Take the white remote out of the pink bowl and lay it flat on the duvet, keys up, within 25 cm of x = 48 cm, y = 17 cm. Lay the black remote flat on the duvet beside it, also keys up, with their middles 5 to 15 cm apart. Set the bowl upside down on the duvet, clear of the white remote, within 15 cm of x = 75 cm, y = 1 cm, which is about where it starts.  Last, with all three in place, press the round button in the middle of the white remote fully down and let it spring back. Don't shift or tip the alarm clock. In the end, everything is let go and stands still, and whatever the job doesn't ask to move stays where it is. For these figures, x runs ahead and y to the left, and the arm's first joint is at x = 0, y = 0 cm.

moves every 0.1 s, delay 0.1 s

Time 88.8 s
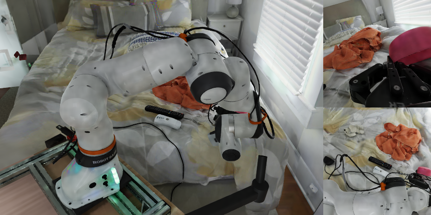C534 R582692523516512598594529481005e529581417

R515506512505502499496
R515505512505502499496
R515505511504502499496
R514504511504502499496
R514504510503502499496
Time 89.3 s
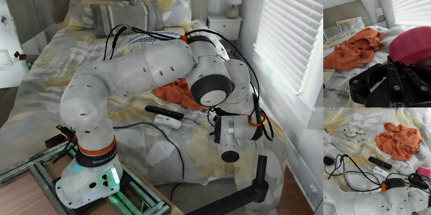C534 R582693523516510598594529481005e529583417

R514504510503502500496
R514504510503502500496
R514503509503502500496
R514502507
R513500504
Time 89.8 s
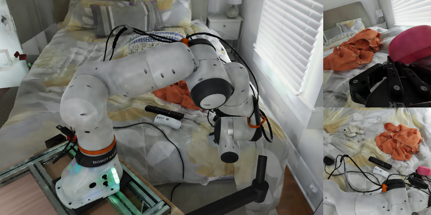C534 R583694525517507598594529481005e530586418

R511499501
R509499500
R507500499
R504501498
R503502498
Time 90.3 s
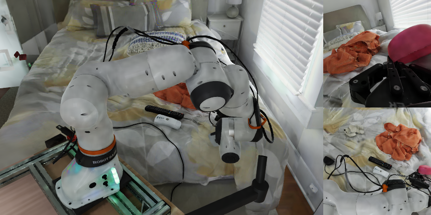C534 R585694526518505598594529481005e530588418

R502502497
R502502497
R501501499498500501521
R500500500498500501521
R499502499495500501519
R496503498491499502510
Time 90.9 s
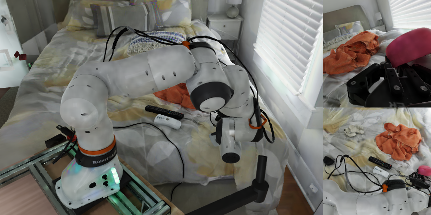C534 R586694526519506598594529480019e530588419

R493505496484499503500
R492505493478498504500
R490503486476498504500
R487501479475497504500
R484498470477498504500
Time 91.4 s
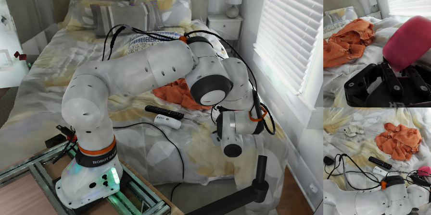C534 R588700525520524595592528474025e529584422

R481497463479498504500
R479494458481498504500
R478493456483498504500
R477491454484498504500
R475490453485497503500
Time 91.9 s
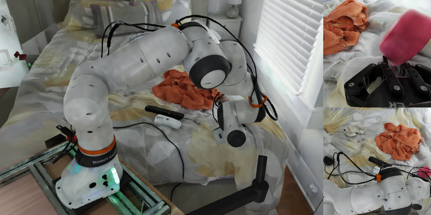C534 R587702515519546587591525467025e526573425

R473493447485496503500
R471495443485496504500
R471489449484489503500
R470482458483482502500
R472473468483477501500
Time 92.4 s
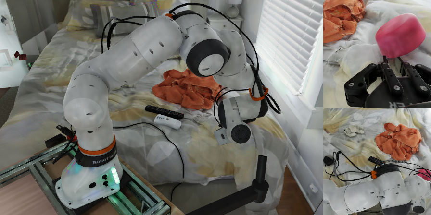C534 R586701503515556581592523467025e523564424

R474466475482475500500
R474464479482475499500
R471464480483475498500
R465467482484475498500
R461470481485474498500
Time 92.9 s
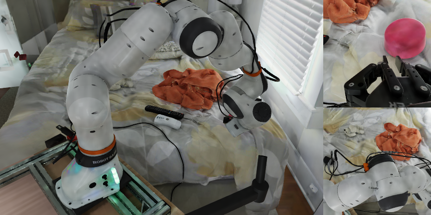C534 R584692498496571570598515490025e517555428

R452473484485474498500
R446475487485475498500
R440478491485475497500
R436479494485475496500
R434480494485475494500
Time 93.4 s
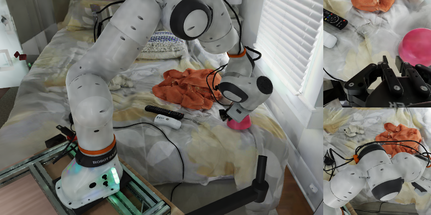C534 R573684501482583552598508520025e508546435

R435480492485475493500
R437482490486475491500
R439483489486476490500
R440486488487476489500
R441488488488476488500
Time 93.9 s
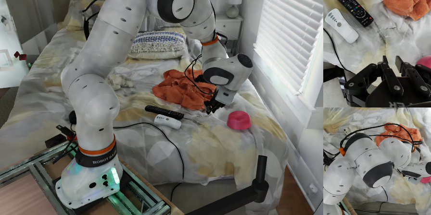C534 R557680508478591535589504545025e498539441

R442490488489475488500
R444492487490475488500
R445495487491475488500
R447498487492475487500
R447500487493475487500
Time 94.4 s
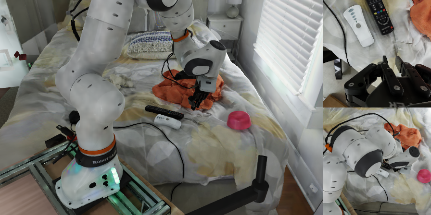C534 R539679515485597521572497569025e487533446

R447502487494475487500
R448503487496474488500
R452503487496475489500
R464501482497481491500
R471504480497486494500
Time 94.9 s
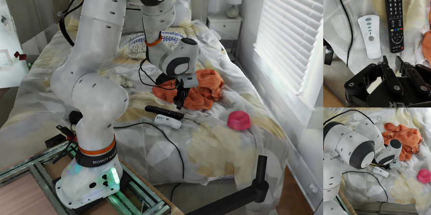C534 R522682521495599514548490587025e479532451

R477506478497491496500
R481507478497493497500
R483508479498494498500
R484509480498495498500
R485510480497495499500
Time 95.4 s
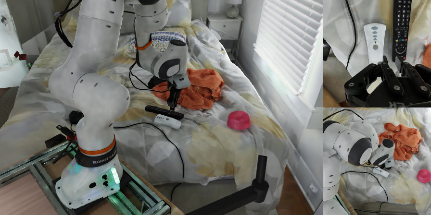C534 R516684521498599514540488591025e476532453

R485509481497495499500
R486509482497495499500
R487508482498495499500
R487507482498496499500
R489505481498496499500
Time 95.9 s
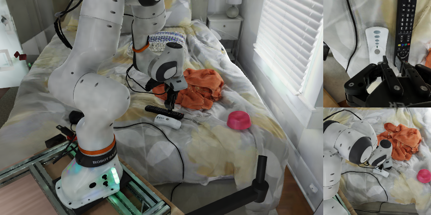C534 R513687522498599513538488592025e476533455

R490503481498497499500
R491502481498497499500
R492501481498497500500
R493501480497497500500
R493501480497497500500
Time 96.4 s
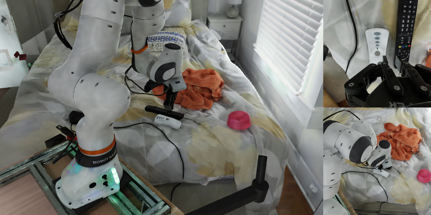C534 R512688522499599513538488592025e476534455

R494500481498497500500
R496498485
R498495490
R499494496
R499494500
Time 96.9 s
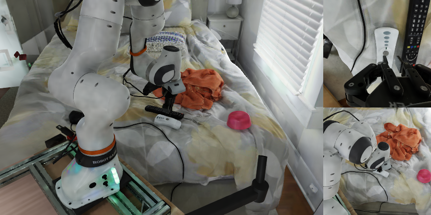C534 R510689517499599511535490593025e476533455

R499497501
hold
R499502500
R500502500
R500502500
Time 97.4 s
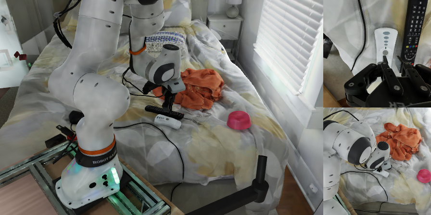C534 R510687517499599512535489593025e476532453

R500502501
R500502501
R500502501
R500502501
R500502501
R500502501
R500502501
R501502501
R501502501
R501501502
R501501502
R501500502
R501500502
hold
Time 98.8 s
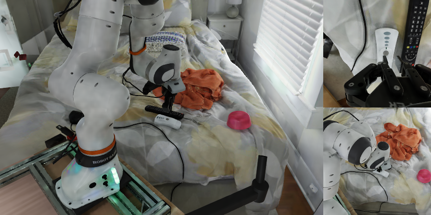C534 R510688517499599511535490593025e476532453

hold
hold
hold
hold
R499504500500501499475
R498507500501501499475
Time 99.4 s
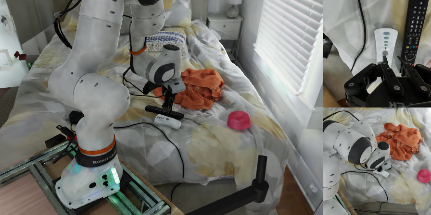C534 R510688517499599511535490593024e476533454

R496514501503502497478
R494520503505503496488
R494519503505503496500
R494517501504502497500
R497512500503502497500
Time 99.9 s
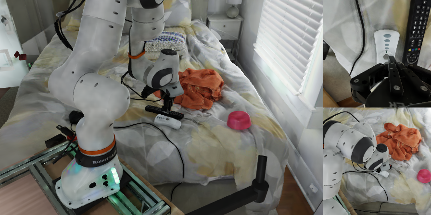C534 R509693518500599513536487592000e477535457

R499507501502501497500
R500505501502501498500
R500504503502501498500
R501507504502501498500
R501509504502501498500
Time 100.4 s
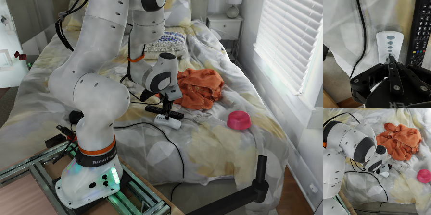C534 R508696517501599513536487592000e478537459

R501510504502501498500
R501512505502501498500
R501515505502501498500
R501518506502501498500
R501520506502501498500
R501520506502501498500
R501520506502501498500
R501520506502501498500
R501520506502501498500
R501520506502501498500
R501520506502501498500
R501520506502501498500
R501520506502501498500
R500502502502501498540
R500483498502501498540
R499465496502501498540
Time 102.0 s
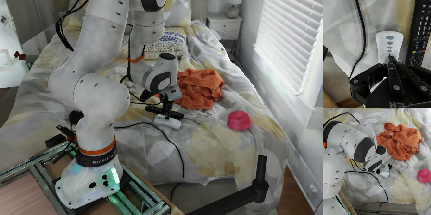C534 R509696518501599514536486592012e477536458

R498447494502501498540
R496433493501501499540
R493424492500501499540
R491422492500501500540
R490423491500501500540
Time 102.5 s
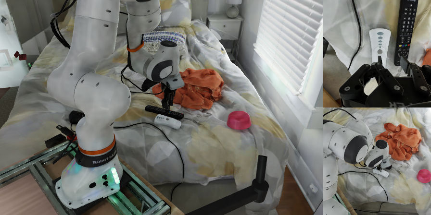C534 R510678520502599515536485592055e471528449

R491445488500501500533
R492466486500502499524
R493486485500502499515
R493496487499501499507
R494499489
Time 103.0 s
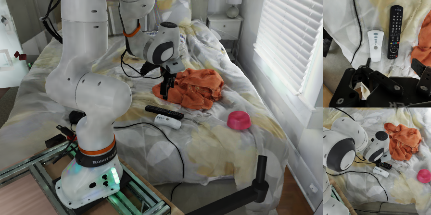C534 R509665520501599516536484592088e464521439

R495498492
R496496494
R498495496
R499496498
R501497499
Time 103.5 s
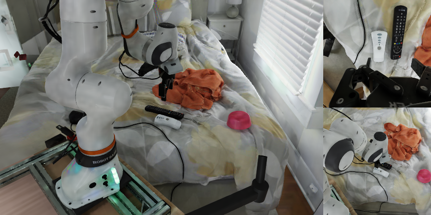C534 R508664518502599515536485592088e464520438

hold
R502501501
R501502502
R501502502
R501502502
R501502502
R501502502
R501502501
R501502501
R500502501
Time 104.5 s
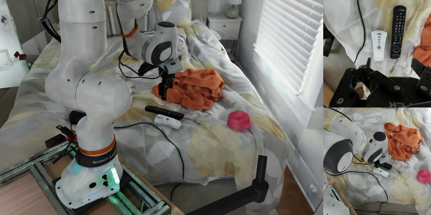C534 R508664517502599516537485592088e463520436

R500502501
R500502501
hold
hold
hold
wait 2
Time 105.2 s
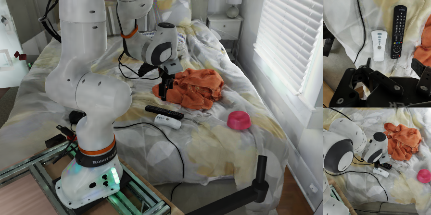C534 R508664517502599515537485592088e463520437

hold
hold
hold
hold
hold
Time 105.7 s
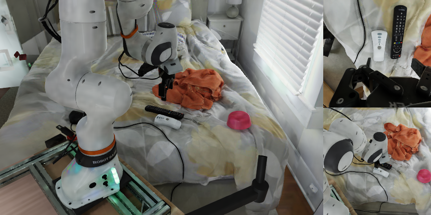C534 R508664517502599515537485592088e463520437

hold
hold
hold
hold
hold
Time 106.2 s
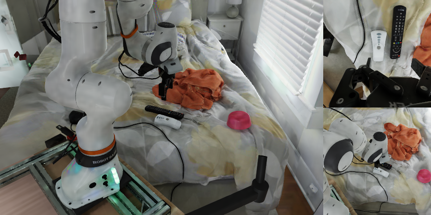C534 R508664518503599516536484592088e463520437

done
